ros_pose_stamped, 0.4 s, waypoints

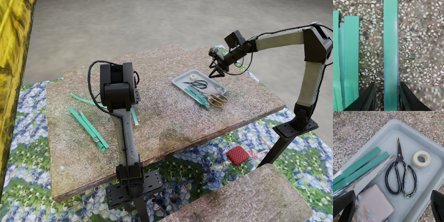R 416 -152 123, 36 60 -72, 85 -53 -2, 92. L 442 311 14, 41 0 -91, -4 -100 -2, 29. Camera -291 385 715, 64 -25 -73, -36 -93 0
right_pose: {position: {x: 0.4160, y: -0.1524, z: 0.1226}, orientation: {x: -0.812, y: -0.448, z: -0.323, w: 0.188}}
right_gripper: {position: 0.0917}
left_pose: {position: {x: 0.4416, y: 0.3113, z: 0.0144}, orientation: {x: -0.978, y: 0.020, z: -0.207, w: 0.004}}
left_gripper: {position: 0.0292}

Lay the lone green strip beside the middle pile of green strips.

right_pose: {position: {x: 0.4153, y: -0.1522, z: 0.1221}, orientation: {x: -0.814, y: -0.447, z: -0.320, w: 0.187}}
right_gripper: {position: 0.0909}
left_pose: {position: {x: 0.4366, y: 0.3111, z: 0.0546}, orientation: {x: -0.977, y: 0.022, z: -0.212, w: 0.002}}
left_gripper: {position: 0.0297}
